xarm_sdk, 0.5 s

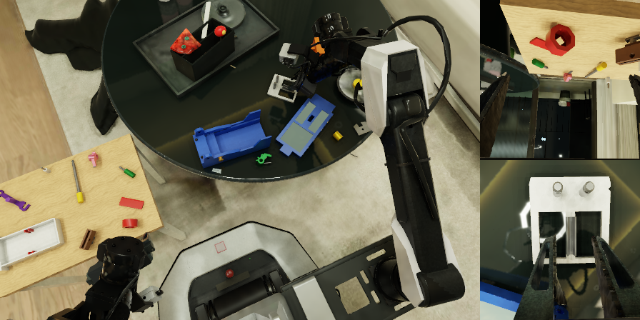R 546 -363 38, 36 36 -86, 72 -69 1, 27. L 290 182 88, 62 4 -78, -12 99 -5, 98. Camera 157 -33 742, 31 -13 -94, -39 -92 0
right.set_servo_cartesian([546.0, -363.4, 37.8, 179.1, -30.5, 46.8])
right.set_gripper_position(228)
left.set_servo_cartesian([290.5, 182.0, 88.4, -176.5, 38.3, -171.1])
left.set_gripper_position(828)

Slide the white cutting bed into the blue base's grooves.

right.set_servo_cartesian([551.8, -356.9, 22.5, 179.7, -30.1, 46.3])
right.set_gripper_position(223)
left.set_servo_cartesian([290.3, 181.9, 88.2, -176.5, 38.2, -171.1])
left.set_gripper_position(838)
